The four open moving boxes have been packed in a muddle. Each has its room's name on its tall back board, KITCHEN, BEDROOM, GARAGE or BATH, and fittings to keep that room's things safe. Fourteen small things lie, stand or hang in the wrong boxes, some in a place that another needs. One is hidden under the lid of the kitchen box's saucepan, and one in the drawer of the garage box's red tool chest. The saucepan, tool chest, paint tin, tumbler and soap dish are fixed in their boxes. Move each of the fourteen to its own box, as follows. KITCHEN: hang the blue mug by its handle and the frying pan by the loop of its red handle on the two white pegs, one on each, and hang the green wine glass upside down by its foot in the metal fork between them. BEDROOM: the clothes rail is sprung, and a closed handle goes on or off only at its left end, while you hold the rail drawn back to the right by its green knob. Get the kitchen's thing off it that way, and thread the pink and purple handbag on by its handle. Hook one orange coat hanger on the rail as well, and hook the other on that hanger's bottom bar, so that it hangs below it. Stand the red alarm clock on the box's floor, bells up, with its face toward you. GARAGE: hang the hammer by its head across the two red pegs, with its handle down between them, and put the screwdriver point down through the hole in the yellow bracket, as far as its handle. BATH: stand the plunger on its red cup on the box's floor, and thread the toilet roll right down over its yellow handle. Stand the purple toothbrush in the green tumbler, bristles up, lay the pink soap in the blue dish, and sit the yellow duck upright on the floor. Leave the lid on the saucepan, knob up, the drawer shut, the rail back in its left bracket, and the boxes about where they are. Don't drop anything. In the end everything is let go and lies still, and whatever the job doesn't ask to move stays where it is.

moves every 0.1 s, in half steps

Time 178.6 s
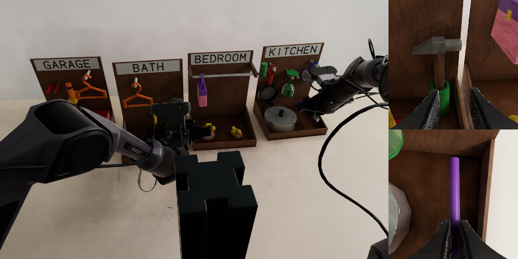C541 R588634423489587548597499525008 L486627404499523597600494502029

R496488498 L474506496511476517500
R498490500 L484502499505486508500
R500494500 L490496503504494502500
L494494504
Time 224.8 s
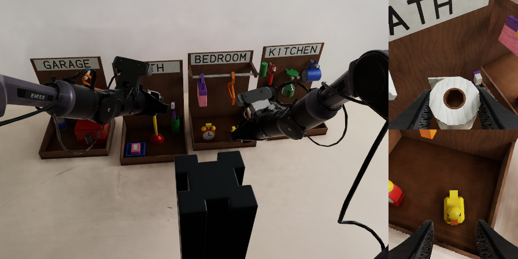C541 R533632401471571564591499543039 L469610404533549581592501461042

R470510536506496500500 L502512498502500498490
R467520550506496500500 L502518498
R466526554506498500500 L500522500500500498490
R475526541 L500516500
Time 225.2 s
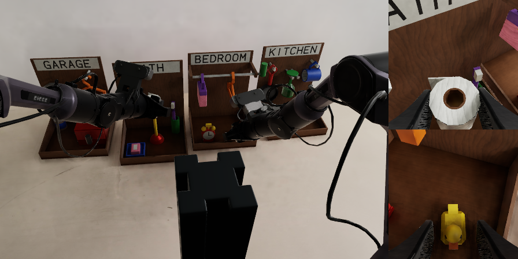C541 R530638408471571564590499543039 L469613404533549580592501461042

R482524525500500500500 L500508500
R491512511
R496504506
R498502502
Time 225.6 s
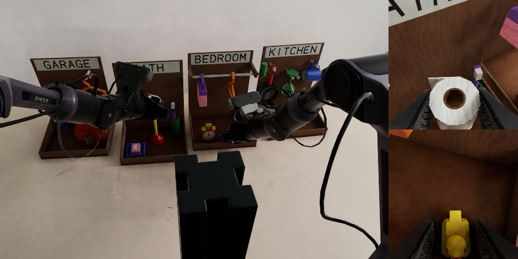C541 R529640409470570564590499543039 L469613404534549580592500461042

R500502502
R500502502498500500473
R500502502498500500473
R500500502500500500485
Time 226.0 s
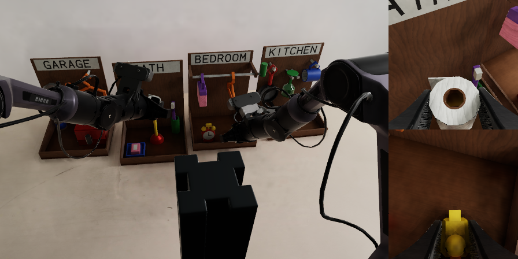C541 R529640409470571564590500543023 L469613404534549581592500461042

R500498504500500498490
R500500504500500498490
R500500502500500498490
hold
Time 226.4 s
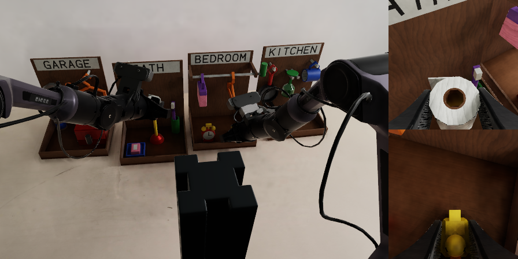C541 R529640410470571564590499543023 L469613404534549581592500461042

hold
hold
hold
R500480498
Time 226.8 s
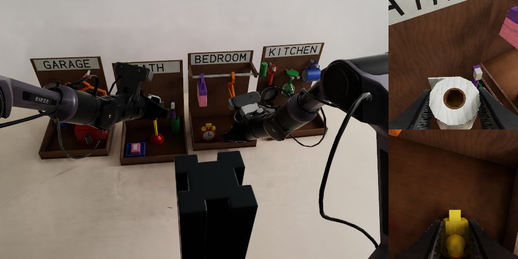C541 R529640410471571564590499543023 L469613404534549581592500461042

R502460498
R500448498
R494438502
R494452504
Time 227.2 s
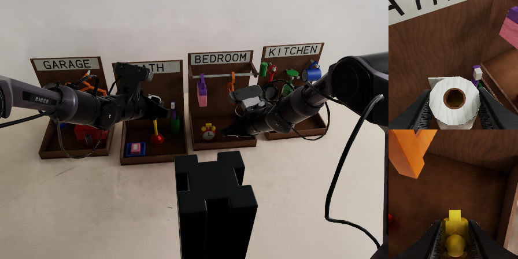C541 R530635409472572563591499542023 L469613404534549581592500461042

R496470504
R494482502
R496486502
R494486502
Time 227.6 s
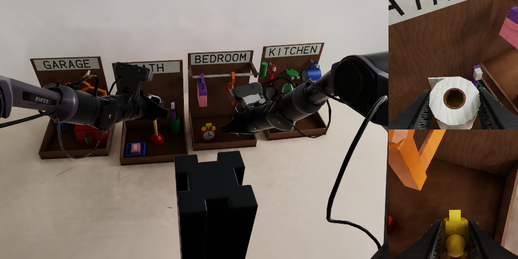C541 R530634409472572564591499542023 L469613404534549581592500461042

R494486502
R496488502
R496490502
R496494500
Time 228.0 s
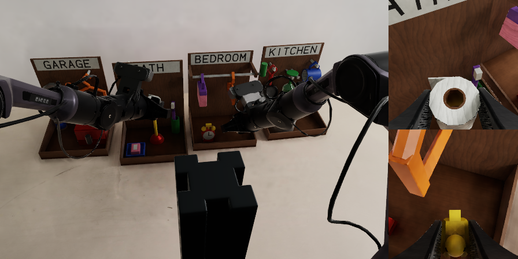C541 R530632410471571564591498542023 L469613404534549581592500461042

R498498500
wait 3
L500506500
L500512500
L500524500
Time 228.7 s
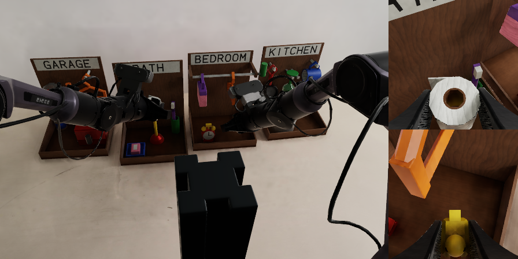C541 R530632410471571564591498542023 L470615404534549580592500461042

L500534502
L500542502
L500544502
L500544502
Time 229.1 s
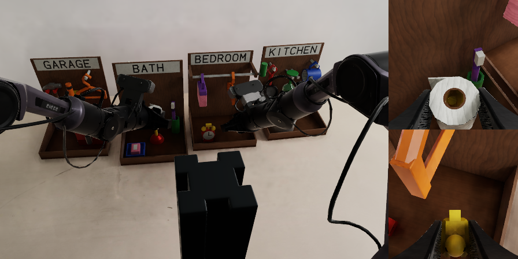C541 R530632410471571564591498542023 L470622404534549580592500461042

L500542502
L500526504
L500524502
L498520504
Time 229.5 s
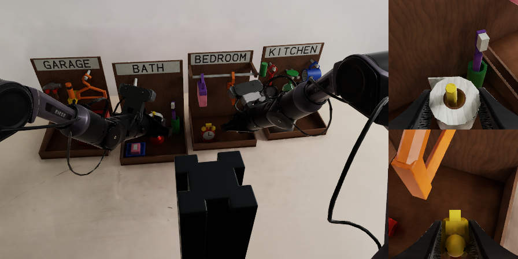C541 R529632410471571564591498542023 L470628404534549580592500461042

L498520504
L498518502
L500516502
L500516502
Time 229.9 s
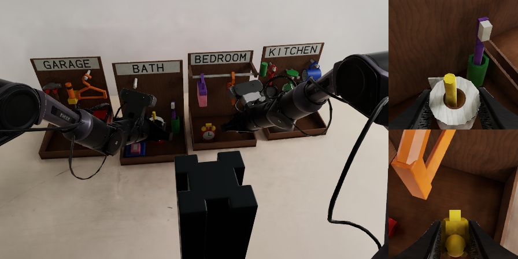C541 R529632410471571564591498542023 L470631404534549580592500461042

L498516502
L498516502
L498510502
hold
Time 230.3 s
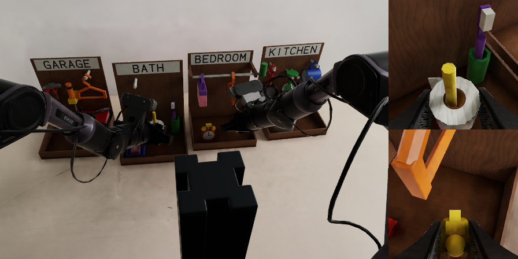C541 R529632410471571564591498542023 L470634404534549580592500461042

hold
hold
hold
L498498500500498500519
L500498500500498500519
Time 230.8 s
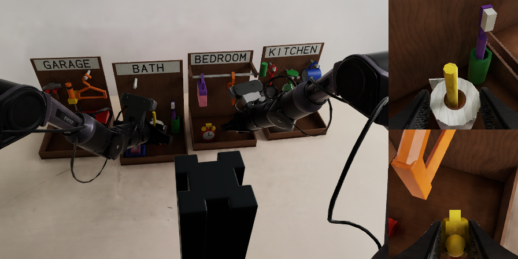C541 R529632410471571564591498542023 L470634404534549580592500461053

L500498500500500500513
hold
hold
hold
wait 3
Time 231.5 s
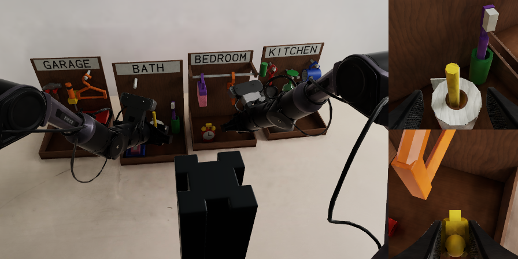C541 R529632410471571564591498542023 L469634404534549581592500461060

L498484496502500500500
L496470494504500498500
R495498478492504499490 L481462477
R491496455486510499490 L470460464502498498500
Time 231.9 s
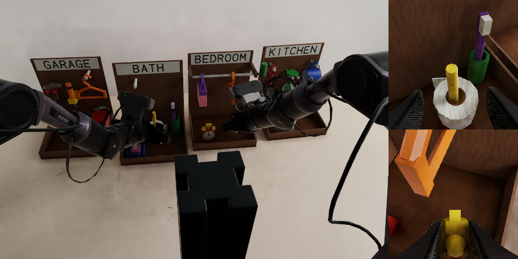C541 R529632408471572564591500541023 L468630401534548581592500461060

R463494425478520495490 L459458459501492490500
R436492410475526488490 L452456463499488482500
R402504410477530484490 L439456484498480462460
R383516420483534481490 L430458504495474448460
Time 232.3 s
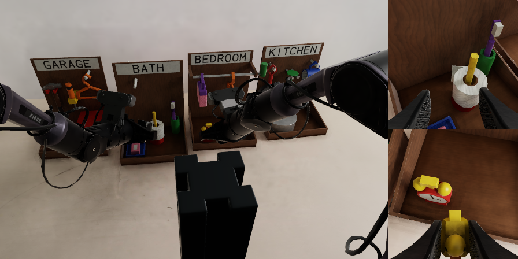C541 R515631394482581556595500531023 L460624396533545583594489469036

R371512444497538484490 L423462517494472437472
R366508459507542486490 L421466521492472433491
R382508490520552493490 L422464521490474431500
R400506522528560498490 L422462521490476429500
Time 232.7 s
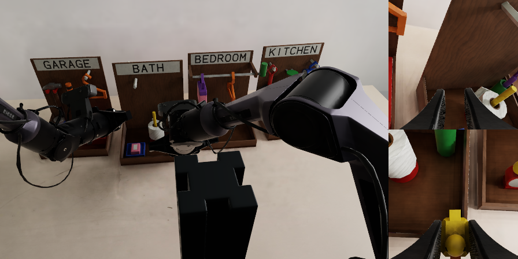C541 R489633386497579561599496511023 L447620399533538587588454487018

R447498545528556504490 L424450527495480428500
R483486553526548506490 L424438533499482428500
R509484541518532503490 L424438533499484428500
R516486527512518499490 L422444531496488430500
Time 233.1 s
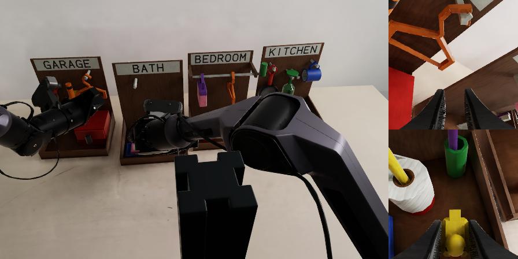C541 R482633392507572568599500489023 L435612404535526590563422498018

R515490515506510496490 L443468518494492443500
R513494513504506494490 L463488508491496457500
R513494511504506494490 L484500503494498476500
R513496511504506494490 L496500504497500488500
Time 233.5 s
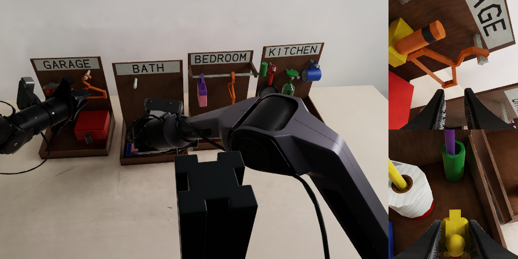C541 R483633392509572569599500487024 L429609404537522590544410504018

R513496509504504496490 L500498506
R508496506 L500500506
R504498504 L500498506
R504500502 L500498506
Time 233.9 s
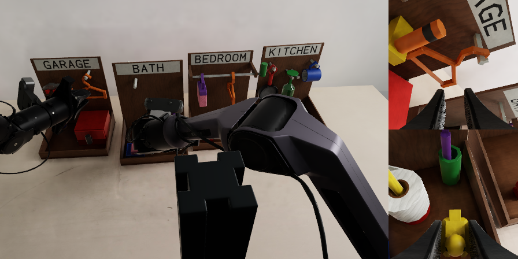C541 R484633393511570570599499486024 L429609405537522590543410504018

R504500502 L500498506
hold
hold
hold
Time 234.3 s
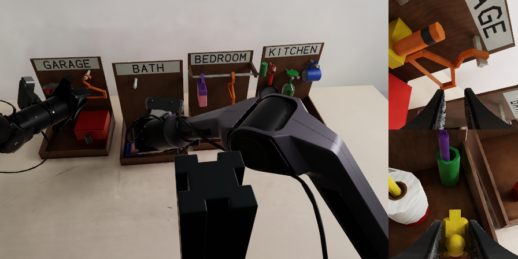C541 R484632393511570570599499486024 L429609405537521590543410503018

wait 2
R500512496 L513508517498500502500
R500524494500498502490 L526516536496500502500
R502534496500500500490 L529518548494500502500
R500540498 L525520548494498502500
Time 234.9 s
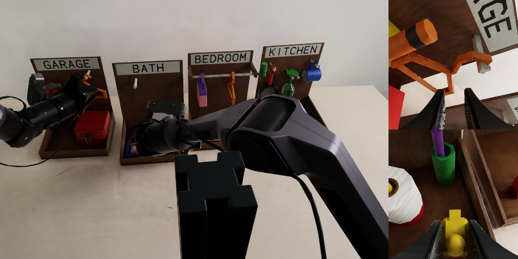C541 R485635393512570571599498485024 L433610411539521590543410503018

R496534498 L516518539494496502500
R496530498500498502490 L508512531
R496528498 L504508526498496500500
R496520498 L499506516
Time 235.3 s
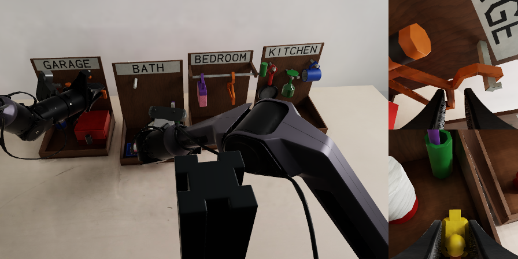C541 R486639393513569571599498484024 L435611416538522590544410503018

R494514498 L497504508500498500500
R494508498 L498504502
R494508498
R494508498 L498500502500498500483
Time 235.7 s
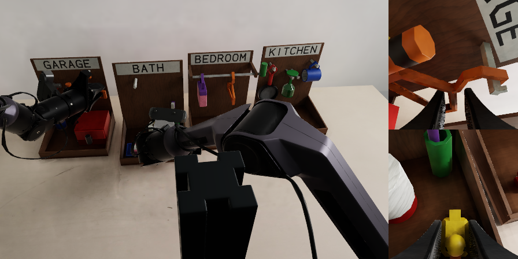C541 R486640393513569571599498484024 L435612416538522590543410503012

R494508498 L498500502500498500483
R496508498 L498500500500500502495
R496506496 L498500500500500502495
R498506496 L500500500500500502495
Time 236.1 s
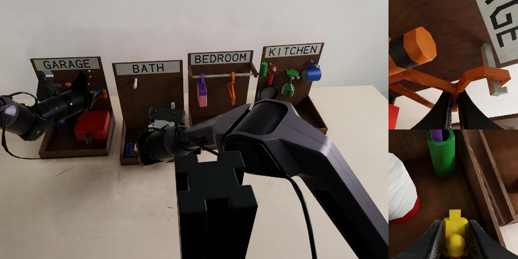C541 R485640394512569571599499485024 L434611416538522590543410504006

R498506496
R498506496
R498504496
R500504496
R500504498 L500494500
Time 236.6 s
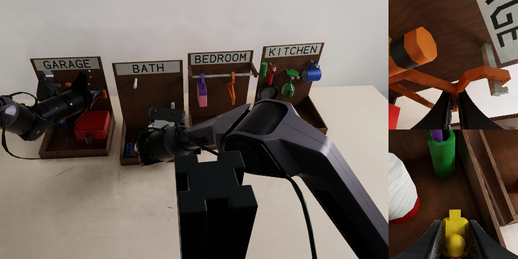C541 R485640394512569571599499485024 L434612416538522590544410504006

R500504498 L500488500
R500504498 L502482498502502500495
R500504498 L502476498
R500504498 L502472498504502500495
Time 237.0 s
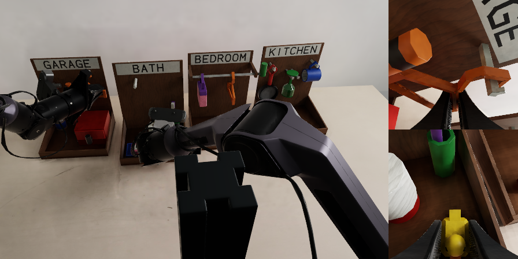C541 R485640394512569571599499485024 L434611416538522590544410503006

L500478500502500500495
L498486500500498498495
L498490500
L498490500
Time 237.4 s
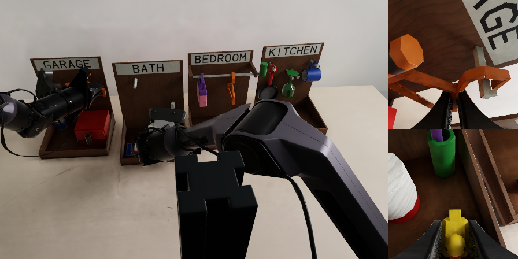C541 R485640394512569571599499485024 L434610417538523590545411504006

L500488500
L500488500
L500488500
L500488500
L500490500
L500492500
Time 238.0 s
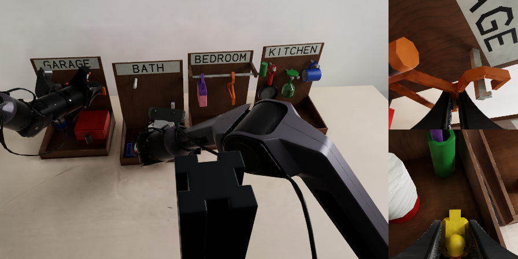C541 R485640394511569571599499485024 L434609417538522590544410504006

L500496500
hold
hold
hold
R500500498500502498519
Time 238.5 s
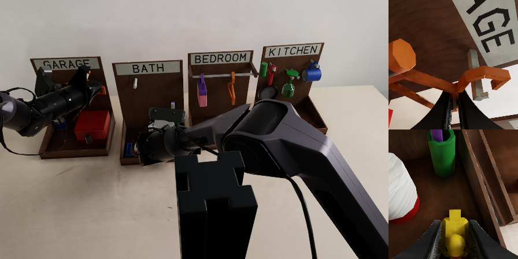C541 R485640394511569571599499485026 L434609417538522590544410504006

R500500498500502498519
R502500500500502498513
R508502501
R510502501
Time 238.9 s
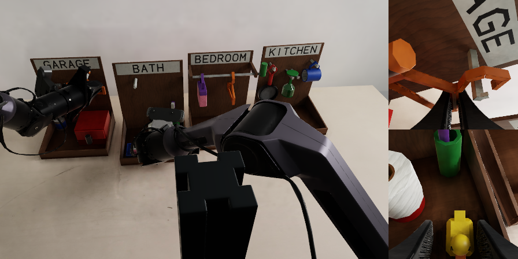C541 R484640394510569572599499487040 L434609417538522590544410504006

R508502499
R508502499
R506502498
R508502501
R510486495502506500500
R513470489502508500500
R504454472502504500500 L503502490
R493440459502498500500 L503506480500500498495
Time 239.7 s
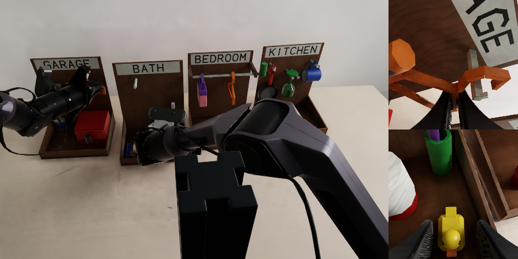C541 R486638391513570570599498484041 L434609416537522590544410504006

R485428453500482498500 L509508458500502498495
R485420455500470496500 L514508443500504500495
R496414474501452490540 L523506425501508508495
R500414494501436488540 L529504416503512516495
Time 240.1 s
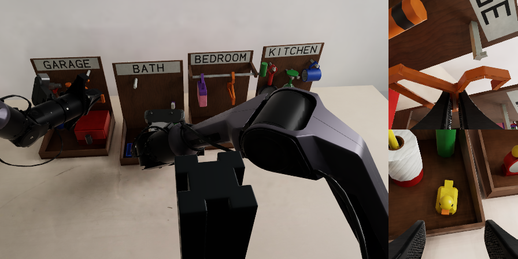C541 R486632382507573568600491499064 L436610407539524589546411504006

R500416502503424486539 L554498413510526531495
R500416504507418486520 L574492415517536543495
R496414500513416487508 L587488417523546550495
R492414495517414489500 L593486418527550552495
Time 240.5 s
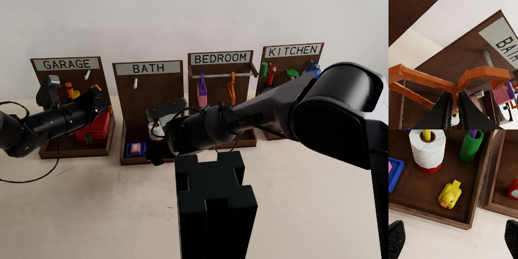C541 R489626380486575564591483539093 L445608394549527583564424487006

R493412492523414489500 L593488418529552550495
R493412490527414490500 L591490418531554548495
R495412488531416492500 L589486424535554546495
R495412488535416492500 L589480426539554545495
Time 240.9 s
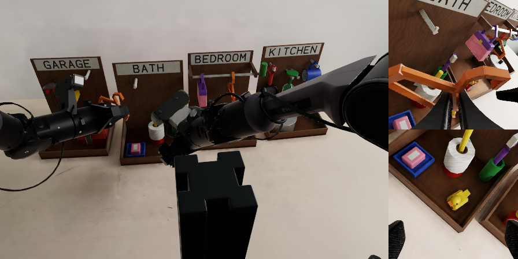C541 R490618377464572559564474572093 L458605383564529571574449455006

R497412486541418493500 L587480427541554543495
R497410482545418493500 L585482425541554541495
R499412478548420495500 L583488423542554537495
R501412478552422495500 L581492423542554535495
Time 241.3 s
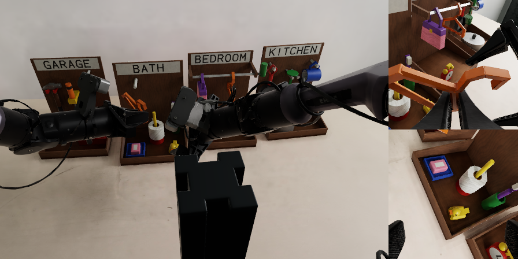C541 R492610374444565551528457586093 L471601374576530558564480426006

R501416478554424497500 L579492425542552533495
R502420476554426499500 L577490427544552531495
R502426472558428500500 L562490440535542522495
R504428470560430502500 L547492455527532516495
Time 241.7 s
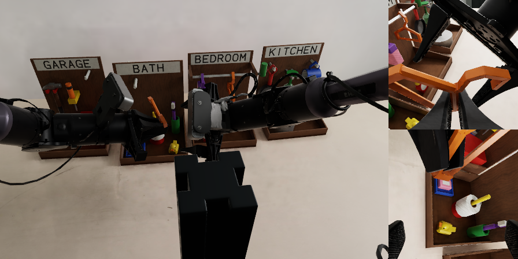C541 R493603371427555541496437577093 L482599365584532543543507410006

R504420472564432504500 L526494474514518507495
R506412474568432506500 L513498487506510502495
R506412474570434508500 L506498492
R506412474571438511500 L504498494
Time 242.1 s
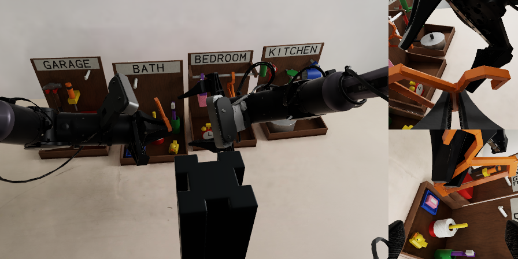C541 R494595368414542529476416549093 L484598363586533540538512408006

R502432470556448510500 L504498494
R498452466542458509500 L504498496
R498466474526472506500 L504498496
R499470484516484503500 L504498496
